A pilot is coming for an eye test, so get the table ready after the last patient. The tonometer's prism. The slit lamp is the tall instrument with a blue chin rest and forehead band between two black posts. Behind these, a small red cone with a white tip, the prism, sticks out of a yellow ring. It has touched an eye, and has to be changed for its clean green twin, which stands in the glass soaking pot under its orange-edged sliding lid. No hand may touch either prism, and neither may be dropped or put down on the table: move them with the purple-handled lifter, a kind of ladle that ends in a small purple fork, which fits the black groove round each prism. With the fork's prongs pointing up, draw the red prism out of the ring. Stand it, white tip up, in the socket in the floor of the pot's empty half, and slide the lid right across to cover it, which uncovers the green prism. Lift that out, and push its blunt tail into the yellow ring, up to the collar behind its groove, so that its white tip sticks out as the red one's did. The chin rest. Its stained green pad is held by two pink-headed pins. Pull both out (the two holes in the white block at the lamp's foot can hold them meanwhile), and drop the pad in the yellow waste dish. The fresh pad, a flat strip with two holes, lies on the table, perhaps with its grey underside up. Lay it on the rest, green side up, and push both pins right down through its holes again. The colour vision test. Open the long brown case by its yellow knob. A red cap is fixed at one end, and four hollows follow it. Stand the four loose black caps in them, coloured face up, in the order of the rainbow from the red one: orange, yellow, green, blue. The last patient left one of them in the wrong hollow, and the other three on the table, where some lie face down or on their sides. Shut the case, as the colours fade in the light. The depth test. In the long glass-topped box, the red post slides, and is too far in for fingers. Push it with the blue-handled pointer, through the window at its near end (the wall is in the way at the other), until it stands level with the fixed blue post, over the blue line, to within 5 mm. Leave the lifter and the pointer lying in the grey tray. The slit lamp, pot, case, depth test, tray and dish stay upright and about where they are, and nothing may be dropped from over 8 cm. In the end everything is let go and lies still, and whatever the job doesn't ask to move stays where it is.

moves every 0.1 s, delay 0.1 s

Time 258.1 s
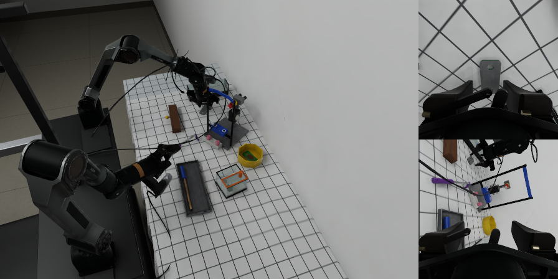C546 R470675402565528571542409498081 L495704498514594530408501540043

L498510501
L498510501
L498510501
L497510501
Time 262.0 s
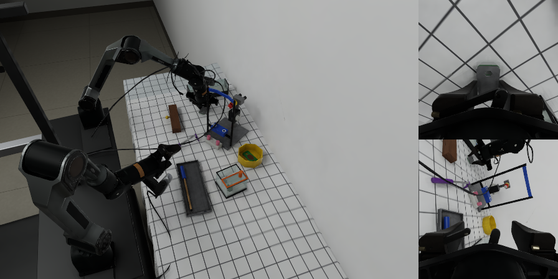C546 R470675402565528571542409497081 L493706498513594530408500539029

L497466491497499499490
L486470477491496501490
L476474465487495502490
L465479450481493504490
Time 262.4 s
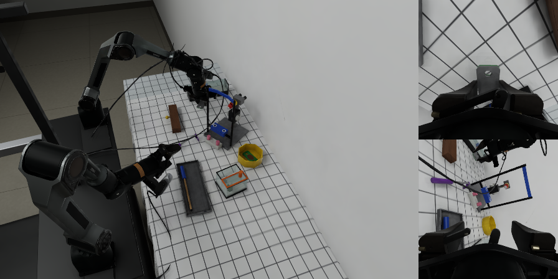C546 R470674402565528571542409497081 L490696495511596526407501536029

L456483440477491506490
L453486433473490507490
L454487430471488507490
L458487426469487508490
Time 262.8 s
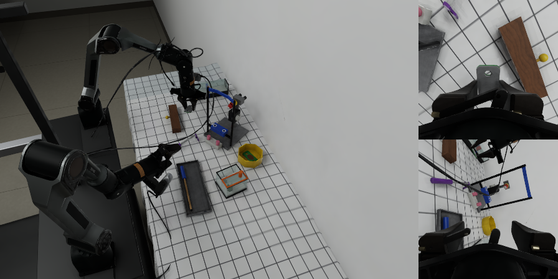C546 R470674402565528571542409497081 L476691477503600502403503525029

L461487424468485509490
L469487422466483510490
L475486421464481510490
L487484422464478511490
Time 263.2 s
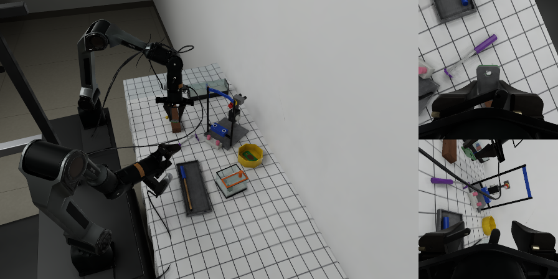C546 R470675402565528571542409498081 L464687453497594467400499508029

L497482424464476511490
L511481428466475511490
L520483433467474511490
L526487442471475512490
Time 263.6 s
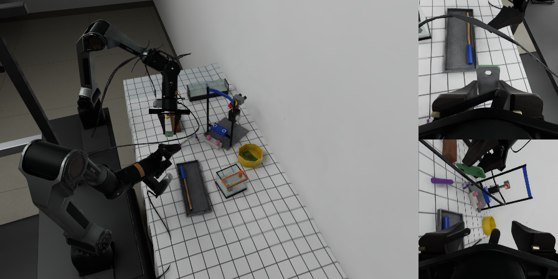C546 R470675402565528571542409498081 L463681430499574433402486485029

L528489449474476512490
L525492460480480510490
L522494468484484508490
L515497479489489506490
